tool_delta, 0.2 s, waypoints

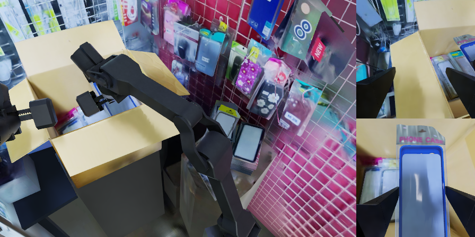R -187 542 543, -20 78 59, 85 -16 50, 74. L -375 458 397, -26 56 79, 95 2 30, 86. Camera 795, 1 77 64, 100 -1 0

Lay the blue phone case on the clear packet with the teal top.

R494500510498496498488 L500500500500500500501
